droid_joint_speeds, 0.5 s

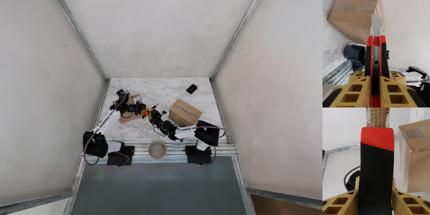R joints 70 93 36 63 29 101, 230 74 234, 76 64 9, -8 24 -97, 38. L joints -11 75 53 -28 67 -46, 247 89 236, 4 -96 -29, 8 -28 96, 9. Camera -157 1 984, 49 -1 -87, -1 -100 1

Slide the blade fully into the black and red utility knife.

[0.00, -0.01, 0.00, -0.02, -0.01, 0.00, 1.00, 0.05, -0.05, 0.01, -0.17, 0.02, 0.11, 1.00]
